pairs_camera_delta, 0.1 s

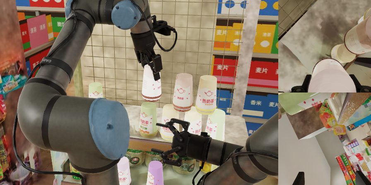R 51 145 945, -92 -18 34, -19 98 1, 80. L 48 -63 1048, 23 83 50, 48 35 -80, 62. Camera 883, 0 -92 -40

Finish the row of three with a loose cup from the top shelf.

R: position x=-50 y=+57 z=+21 rotation rx=+14.4 ry=-2.0 rz=-6.3 grip=-1 | L: position x=+30 y=+6 z=-9 rotation rx=-0.3 ry=-2.6 rz=-1.0 grip=-40
